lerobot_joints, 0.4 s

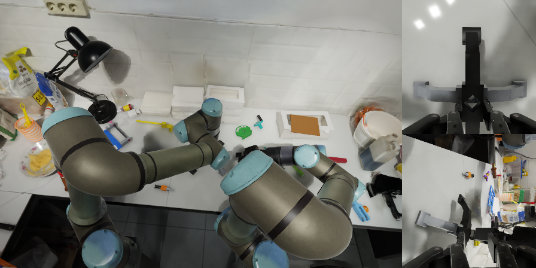R joints 45 -92 129 -78 -43 -57, 391 -190 170, 15 88 -44, 7 44 90, 34. L joints 41 -73 107 -125 -90 -9, 463 -59 89, 0 0 -100, 63 78 0, 31. Camera -96 -38 1053, 56 2 -83, 6 -100 2
{"right_j1.pos": 45.3, "right_j2.pos": -92.3, "right_j3.pos": 129.0, "right_j4.pos": -78.2, "right_j5.pos": -43.1, "right_j6.pos": -56.8, "right_grip.pos": 39, "left_j1.pos": 41.5, "left_j2.pos": -72.5, "left_j3.pos": 107.0, "left_j4.pos": -125.1, "left_j5.pos": -90.4, "left_j6.pos": -8.7, "left_grip.pos": 35}

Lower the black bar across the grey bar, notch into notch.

{"right_j1.pos": 45.3, "right_j2.pos": -92.3, "right_j3.pos": 129.0, "right_j4.pos": -78.2, "right_j5.pos": -43.1, "right_j6.pos": -56.8, "right_grip.pos": 38, "left_j1.pos": 41.5, "left_j2.pos": -72.0, "left_j3.pos": 107.2, "left_j4.pos": -125.8, "left_j5.pos": -90.4, "left_j6.pos": -8.7, "left_grip.pos": 0}
